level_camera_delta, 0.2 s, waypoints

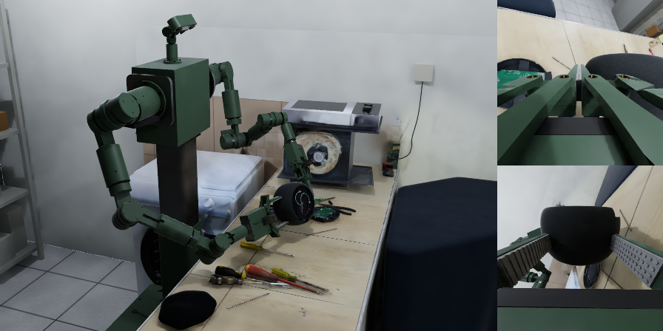R 129 794 1701, 63 2 78, 27 93 -25, 85. L 239 782 1819, 28 72 -64, -57 -41 -71, 0. Camera 920, 0 34 94, 100 0 0

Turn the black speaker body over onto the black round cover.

R509499511510502509500 L507499507499501500500
